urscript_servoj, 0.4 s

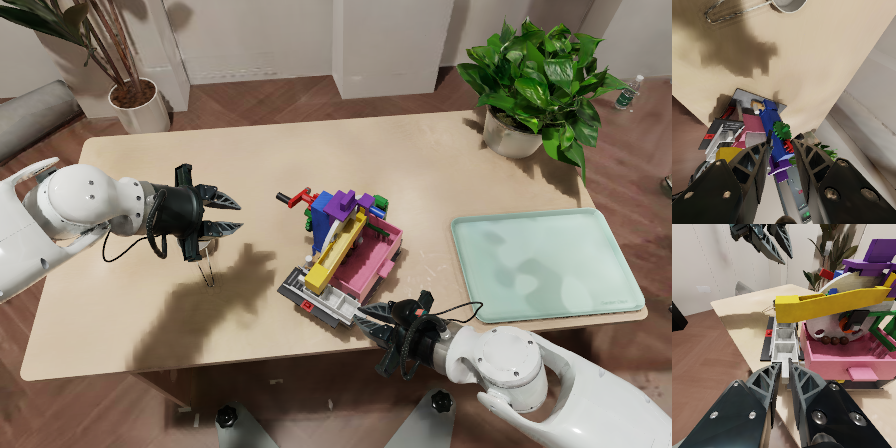R joints -94 -28 56 -129 41 22 3, 337 -43 120, 50 70 -50, 81 -59 -1, 8. L joints -19 -26 36 -96 132 0 35, 489 163 211, 36 -63 -69, 92 13 37, 24. Camera 83 16 816, 53 -2 -85, -5 -100 0
servoj([-1.6383, -0.4972, 0.9701, -2.2438, 0.7191, 0.3807, 0.0487]) # right
rq_move(231) # right
servoj([-0.3341, -0.4577, 0.6305, -1.6748, 2.3046, -0.0010, 0.6183]) # left
rq_move(180) # left

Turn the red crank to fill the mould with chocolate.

rq_move(255) # right
servoj([-0.2928, -0.6497, 0.6024, -1.4251, 2.3668, 0.2550, 0.7619]) # left
rq_move(177) # left
